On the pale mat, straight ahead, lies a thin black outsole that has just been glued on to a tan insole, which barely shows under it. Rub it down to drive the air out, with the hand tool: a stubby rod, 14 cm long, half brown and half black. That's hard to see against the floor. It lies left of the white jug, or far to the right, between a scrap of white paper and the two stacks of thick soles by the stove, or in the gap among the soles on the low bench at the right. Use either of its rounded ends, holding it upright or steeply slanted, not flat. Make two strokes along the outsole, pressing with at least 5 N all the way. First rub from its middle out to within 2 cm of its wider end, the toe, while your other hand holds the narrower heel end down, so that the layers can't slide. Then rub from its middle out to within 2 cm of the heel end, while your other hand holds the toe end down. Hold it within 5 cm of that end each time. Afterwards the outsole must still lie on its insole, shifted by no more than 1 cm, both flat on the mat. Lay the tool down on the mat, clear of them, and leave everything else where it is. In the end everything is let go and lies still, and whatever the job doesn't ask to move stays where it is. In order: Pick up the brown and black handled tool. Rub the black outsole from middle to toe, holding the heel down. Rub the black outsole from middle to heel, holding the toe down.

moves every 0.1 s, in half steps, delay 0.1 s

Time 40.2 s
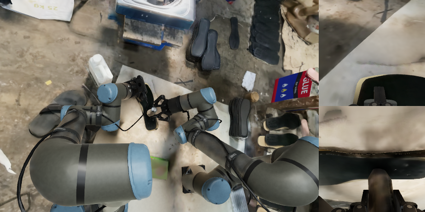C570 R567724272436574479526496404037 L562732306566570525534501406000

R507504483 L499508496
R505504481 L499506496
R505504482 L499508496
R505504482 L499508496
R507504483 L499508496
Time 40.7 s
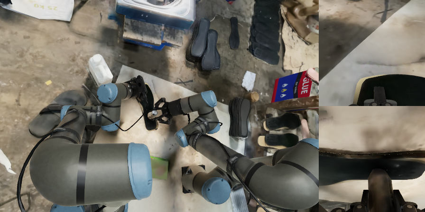C570 R568724269436574479526495404037 L562732306566570525534501406000

R507502483 L499508496
R507502483 L499508496
R504502484 L497508495
R504502486 L497508495
R504502486 L499508496
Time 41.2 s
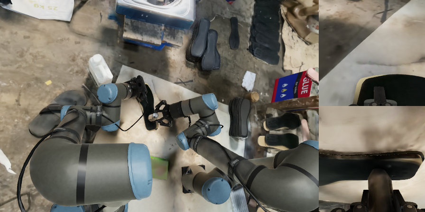C570 R569724266436574479526495404037 L562732306567570525534501406000

R504504486 L499508496
R504504484 L499508496
R504504486 L497508495
R504502486 L497508495
R504502486 L499508496
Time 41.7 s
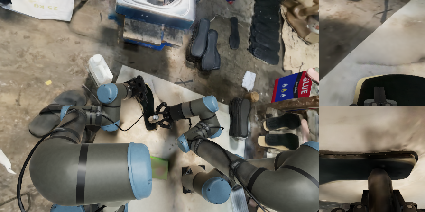C570 R569724264436574479526496404037 L562732306567570525534501406000

R504502486 L499508496
R504504488 L499508496
R504504488 L497508495
R506504489 L497508495
R506504487 L499508496
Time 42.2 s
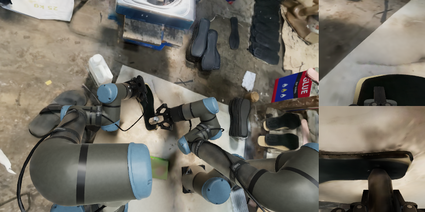C570 R570724262436574479526496404037 L562732306567570525534501406000

R506504487 L499508496
R504504486 L499508496
R504504486 L497508495
R504504486 L497508495
R504504486 L499508496
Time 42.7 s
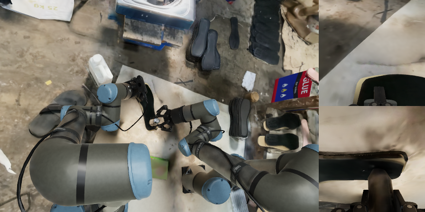C570 R570724260436574480526496404037 L562732306567570525534501406000

R504504486 L499508496
R504504486 L499508496
R506504487 L497508495
R506504487 L497508495
R506504487 L499508496
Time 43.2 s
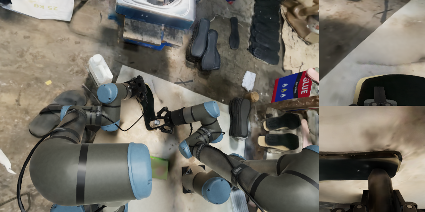C570 R571724258436574479526496404037 L562732306567570525534501406000

R504504486 L499508496
R504504488 L499508496
R504504488 L497508495
R506504487 L497508495
R506504487 L499508496
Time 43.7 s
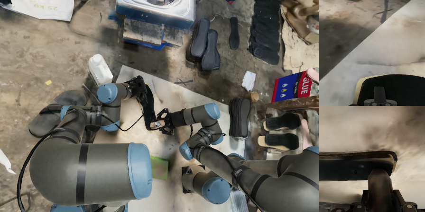C570 R571724256436574479526496404037 L562732306567570525534501406000

R506504487 L499508496
R504504486 L499508496
R504506486 L499508496
R504506486 L499508496
R506506487 L499508496
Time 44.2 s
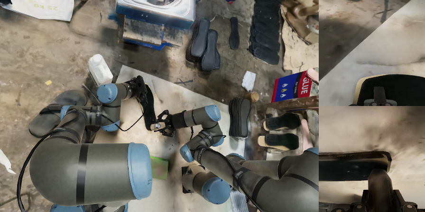C570 R572724254436574480526496404037 L562732306567570525534501406000

R506504487 L499508496
R506506487 L499508496
R506506489 L499508496
R503506490 L499508496
R503504492 L499508496
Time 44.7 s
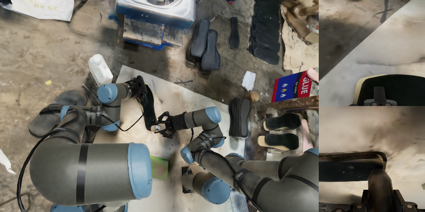C570 R572724252436574479526496404037 L562732306567570525534501406000

R503504494 L499508496
R503504496 L498508498
R503504496 L499508496
R503504496 L499508496
R503504496 L497506495
R502504498 L499506496
R502504498 L499508496
R502504498 L498508498
R502504498 L498508498
R502504498 L498508498
R502504498 L499508496
R502504498 L498508498
R502496498 L498506498
R502488498 L498504498
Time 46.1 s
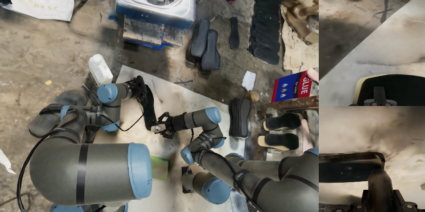C570 R573724251436574479526495404037 L562732306567570525534501406000

R502464498 L494482497
R501444504500498500490 L492460497
R506446517506484487490 L470420496497500506500
R512464528510470475490 L450398497497500508500
R520484545520452459490 L421378499496500514540
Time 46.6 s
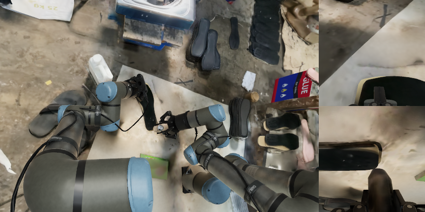C570 R574715253444579476534495406037 L557721305564573523534500406000

R526496554525444451490 L409378499496500514540
R527500563534438446490 L401376498496500516540
R527500565538436449490 L401378498496500516540
R527500567545434454490 L401386498496500516540
R527500567549434459490 L401394498494500515540
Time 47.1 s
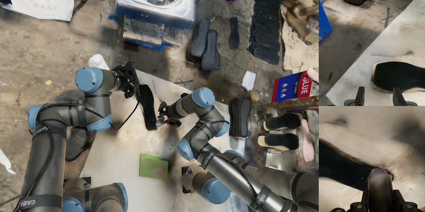C570 R580715267490598484571495430037 L536693304556581520534500406056

R527500567554434465490 L404428496494500515533
R524498568557434470490 L408456496494500515519
R524500568560434477490 L432488498496500512506
R523502566561434481490 L451494501499500508500
R523516566562434489490 L480500501
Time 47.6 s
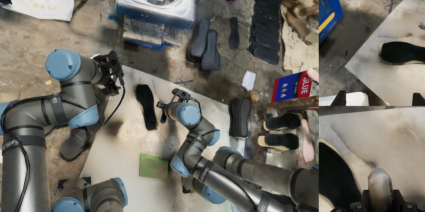C570 R586715282510595530596498474037 L518684304547586517534500406088

R521532566563434495490 L490500501
R516546557554444502490
R513538538538460502490
R511540534532466503490
R510530526526474504490
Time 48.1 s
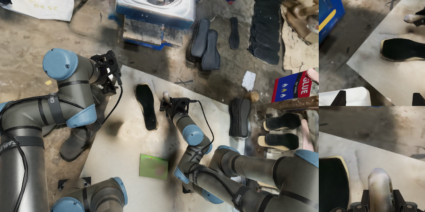C570 R589723293491576564599500513037 L517684304547587517534500406088

R511542522522476503490
R508546515518482505490
R506550511510488501490
R503540505504496501490
R500522502
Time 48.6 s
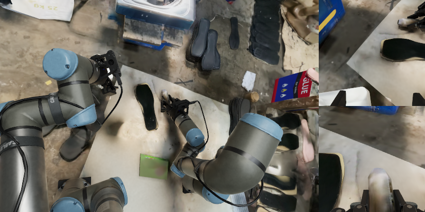C570 R591732297481568571597500526037 L517684304547587517534500406088

R500516500
R500506500
hold
hold
hold
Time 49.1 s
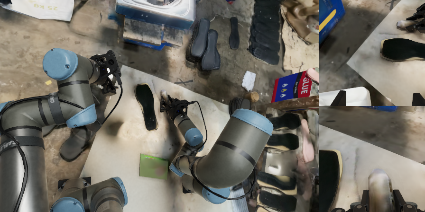C570 R591734297481568571597500526037 L517684304547587517534500406088

R500502500500500500521
R500502500500500500521
R500502500500500500521
R500500500500500500513
hold
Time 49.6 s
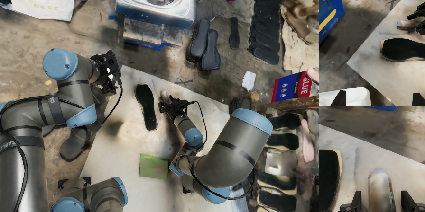C570 R591734297481568571597500526057 L517684304547587517534500406088

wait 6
R501494496496500499500
R501486494494500499500
R505452482482500495530
R508428471473500492530
R510400463465500493529
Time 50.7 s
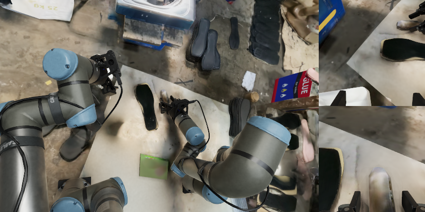C570 R591728294483575564597499526073 L517684304547587517534500406088

R506432475477500495515
R508422473475500494500
R511420467469500491500
R510388461461500492500
R509422469471500494500
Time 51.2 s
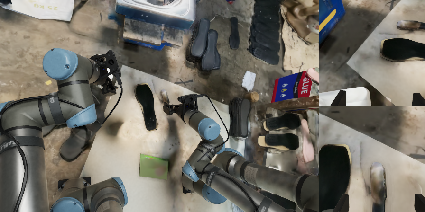C570 R593709286488590543597500526088 L517684304547587517534500406088

R505448481482500495500
R503480492494500499500
R502490498
hold
hold
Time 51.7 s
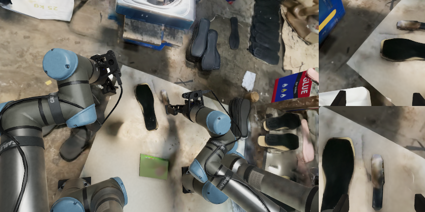C570 R594702284490593536596500526088 L517684304547587517534500406088

hold
hold
hold
hold
hold
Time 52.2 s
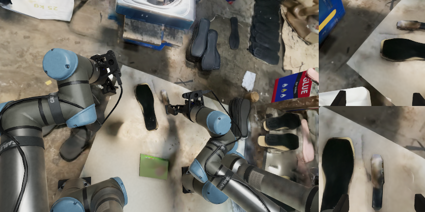C570 R594702284490593536596500526088 L517684304547587517534500406088

hold
hold
hold
hold
hold
